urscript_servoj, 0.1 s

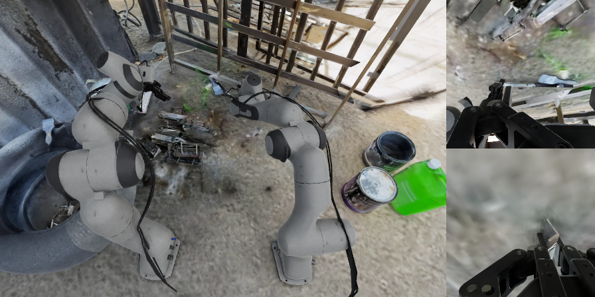R joints 8 58 10 -75 -8 149 -23, 774 -71 15, 25 15 -96, -64 76 -5, 13. L joints -19 4 26 -116 -37 129 79, 634 300 310, 31 -39 -87, 78 62 0, 88. Camera -115 -15 1190, 46 3 -89, 3 -100 -2
servoj([0.1445, 1.0042, 0.1757, -1.3101, -0.1376, 2.5919, -0.4029]) # right
rq_move(218) # right
servoj([-0.3346, 0.0680, 0.4621, -2.0214, -0.6379, 2.2553, 1.3763]) # left
rq_move(0) # left

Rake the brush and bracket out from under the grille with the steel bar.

servoj([0.0519, 0.9291, 0.2835, -1.4505, -0.1552, 2.5990, -0.6422]) # right
rq_move(255) # right
